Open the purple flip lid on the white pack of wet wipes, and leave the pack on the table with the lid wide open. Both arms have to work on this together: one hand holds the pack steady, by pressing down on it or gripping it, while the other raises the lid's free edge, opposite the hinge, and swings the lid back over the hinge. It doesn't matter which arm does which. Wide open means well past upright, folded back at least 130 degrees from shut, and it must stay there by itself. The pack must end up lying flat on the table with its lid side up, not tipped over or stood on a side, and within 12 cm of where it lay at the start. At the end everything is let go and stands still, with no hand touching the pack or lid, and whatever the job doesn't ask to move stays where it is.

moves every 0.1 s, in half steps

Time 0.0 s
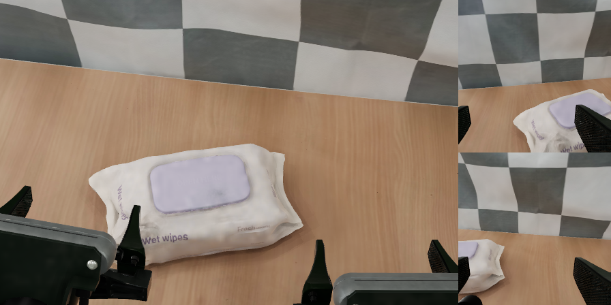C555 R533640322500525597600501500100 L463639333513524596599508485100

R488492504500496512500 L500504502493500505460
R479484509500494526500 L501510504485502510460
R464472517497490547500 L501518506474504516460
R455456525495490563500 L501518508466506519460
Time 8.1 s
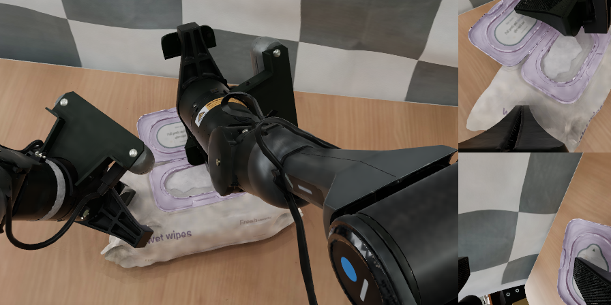C555 R485646379469548582517588455100 L469663350538581545577500436000

R497490505
R496490503
R498494502
R498496500
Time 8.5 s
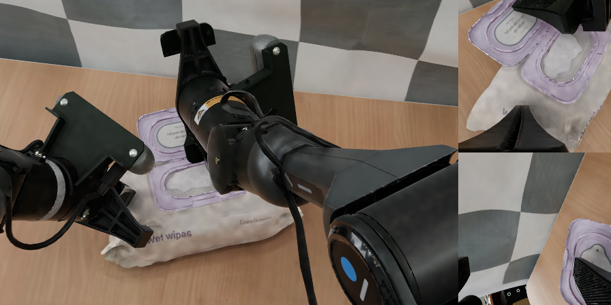C555 R485645380469547582517588456100 L469663350538581545577500436000

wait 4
R512488498502502502500 L495488505506496501500
R522478497504504501500 L487478508510494503500
R541462492507508505500 L475458512519490505500
R559452488509512505500 L466442519527486508500
R568450480509514505500 L457430524532482510540
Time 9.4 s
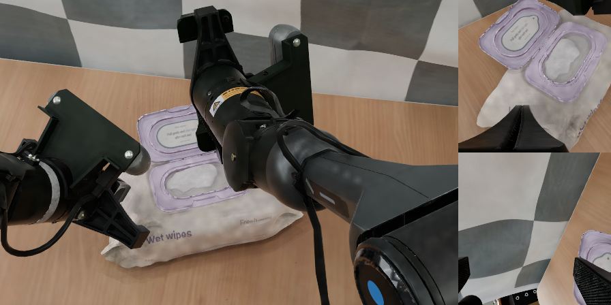C555 R491638379471542586513591460100 L468659350535578552578506437005

R570452478511514505500 L453426525534480509540
R559464477509512505500 L458432520530482510540
R552474479506510503500 L464440517527484508540
R532486485502506502500 L474458516519488505540
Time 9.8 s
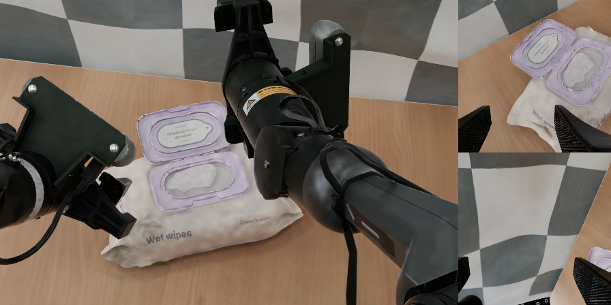C555 R499631377475537590508593464100 L464651351529572562581516443060

R517496492 L480470513513490504539
R509504493 L484478512508492503522
R507508493 L486480512508492501508
R505508493 L486480514508492501500
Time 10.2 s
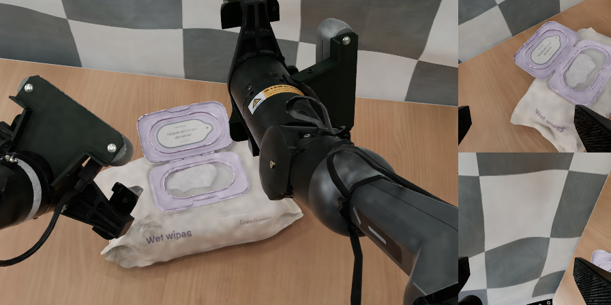C555 R500630377476535590507594465100 L463650351528571564581518444099

R505508493 L484480514508492501500
R505506493 L488482512508492501500
R503506495 L490484512506494501500
R500504498 L491488509504496501500
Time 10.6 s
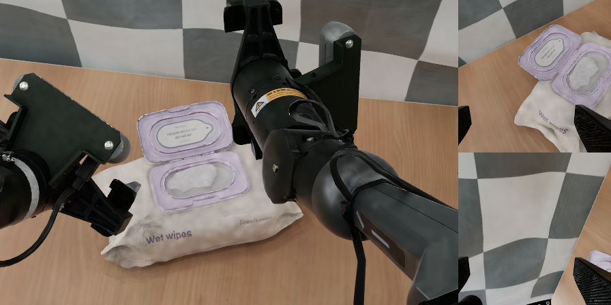C555 R501630376477536590507593465100 L462649351527570566582519446099

L493492507
L497496505
hold
hold
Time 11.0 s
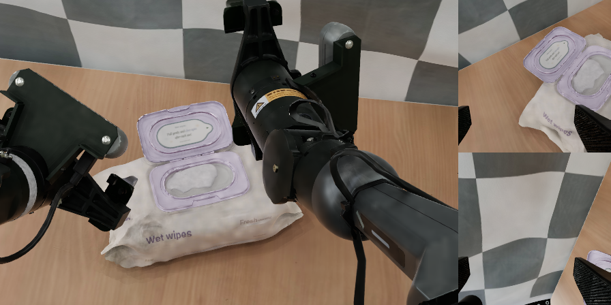C555 R501630376476536590507593464100 L461648352526569567583520448099

hold
hold
hold
hold
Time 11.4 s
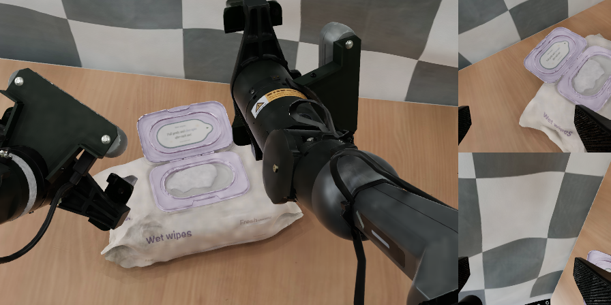C555 R501630376476536590507593464100 L461648352526569567583519448099

hold
hold
hold
hold
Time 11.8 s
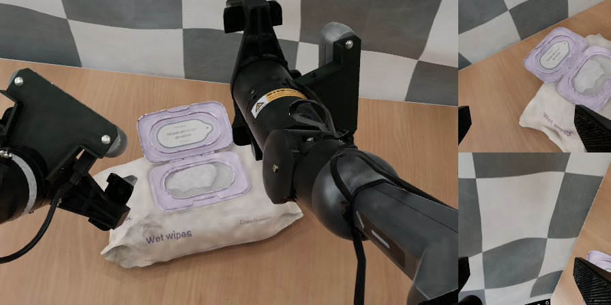C555 R501630376476536590507593464100 L461648352526569567583519448099

hold
hold
hold
hold
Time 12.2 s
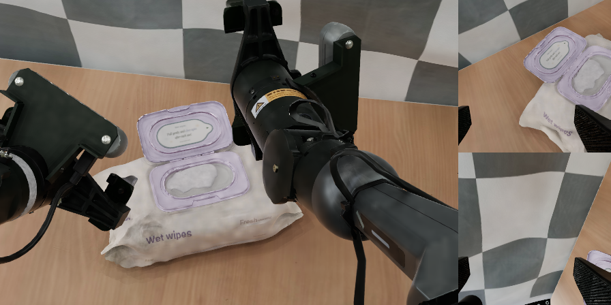C555 R501630376476536590507593464100 L461648352526569567583520448099

done
